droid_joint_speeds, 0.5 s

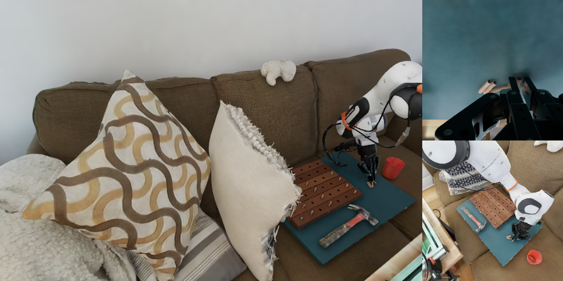R joints -9 86 -27 -68 15 118 144, 433 -329 62, -57 -4 -82, 8 -100 0, 13. Camera 1 733 880, 70 -37 -60, -43 -90 5

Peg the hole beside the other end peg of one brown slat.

[-0.01, 0.01, 0.01, 0.03, -0.01, -0.01, 0.01, 1.00]
